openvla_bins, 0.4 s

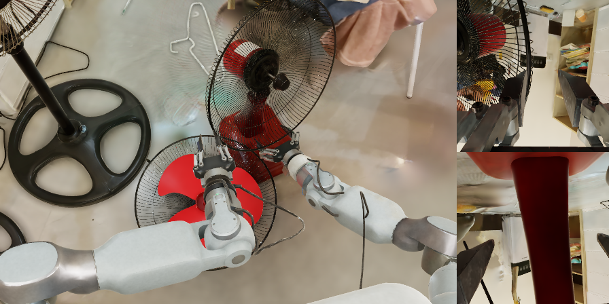R 125 -62 1440, -47 -59 66, -86 46 -21, 96. L -48 -37 1077, -17 -70 69, -97 24 1, 30. Camera 1433, 0 -41 -91

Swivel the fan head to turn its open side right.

136 139 119 128 128 128 243 122 137 120 128 128 128 77
